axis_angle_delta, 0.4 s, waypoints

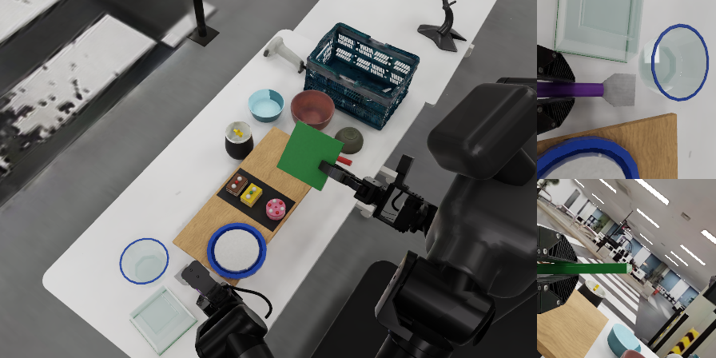R 360 -123 194, 100 -2 -1, -2 -65 -76, 11. L 440 310 80, 52 -15 -84, -14 -99 9, 18. Camera 91 552 1332, 28 -42 -86, -83 -55 0

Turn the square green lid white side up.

right position: 0.1 -0.5 -0.3; rotation: -1.00 0.03 -0.01 49.2; gripper: 0.0
left position: 0.0 0.0 0.0; rotation: 0.48 0.87 0.08 0.2; gripper: 0.0
